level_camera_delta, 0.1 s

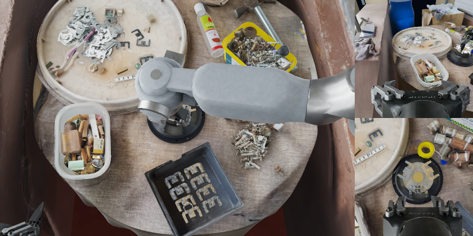R -17 944 389, 5 99 17, 95 0 -30, 57. L -319 829 174, 15 57 81, 98 1 -19, 102. Camera 1024, 0 92 39, 100 0 0

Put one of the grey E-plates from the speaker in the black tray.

R501508502500500500501
